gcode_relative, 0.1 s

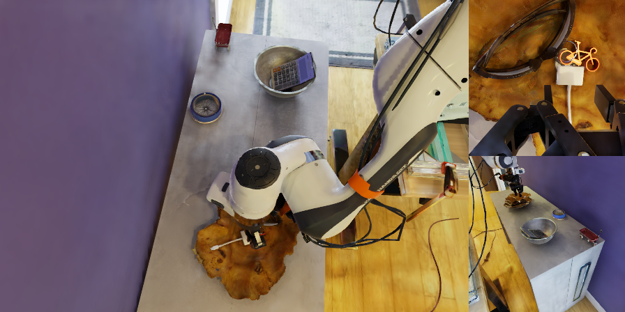R 512 443 80, 1 0 -100, -41 91 0, 49. Camera 531 664 899, 3 -45 -89, -100 -8 0

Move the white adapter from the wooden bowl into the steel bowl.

G91 G1 X0.2 Y0.5 Z-6.1 A0.2 B-0.1 C-0.9 S48.0
